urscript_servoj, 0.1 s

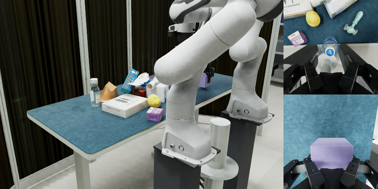R joints 3 3 -28 -157 6 158 14, 358 -421 62, 0 2 -100, -100 -2 0, 65. L joints 7 -47 -54 -148 -40 111 -67, 231 -54 256, 0 -1 -100, 3 -100 1, 63. Camera -605 1005 564, 69 -64 -34, -68 -74 0
servoj([0.0547, 0.0484, -0.4914, -2.7325, 0.1043, 2.7657, 0.2388]) # right
rq_move(60) # right
servoj([0.1143, -0.8274, -0.9431, -2.5869, -0.6907, 1.9302, -1.1717]) # left
rq_move(66) # left

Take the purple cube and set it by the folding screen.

servoj([0.0279, 0.0958, -0.4629, -2.6978, 0.1328, 2.7802, 0.1890]) # right
servoj([0.1275, -0.8226, -0.9653, -2.5996, -0.7019, 1.9514, -1.1750]) # left
